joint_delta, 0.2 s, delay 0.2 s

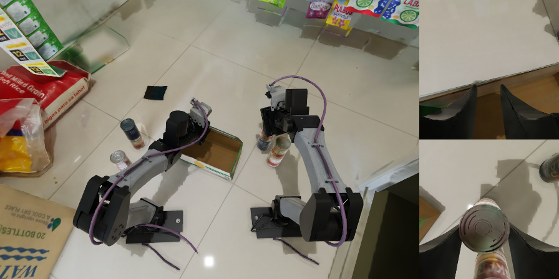R joints -2 67 54 -38 -12 -14, 297 -212 155, 63 18 -75, 28 -96 0, 53. L joints -28 71 34 12 12 6, 313 29 137, 69 -60 -40, -66 -75 -1, 27. Camera -158 19 900, 48 0 -88, -3 -100 -2

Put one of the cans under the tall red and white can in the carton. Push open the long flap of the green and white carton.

R500494500500500500486 L503603582522503501499
